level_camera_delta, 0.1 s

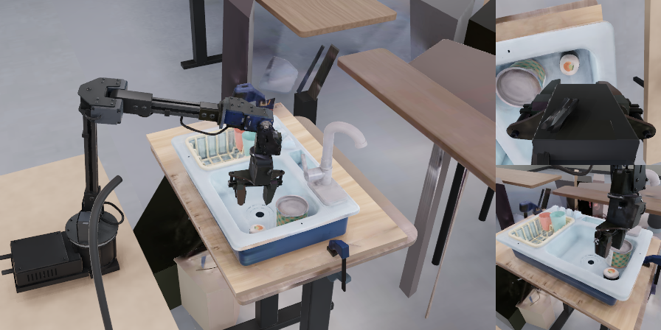R 7 688 828, -13 99 -4, -97 -14 -22, 40. Camera 824, 0 60 80, 100 1 0

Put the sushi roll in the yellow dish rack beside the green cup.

R504511498500508501499
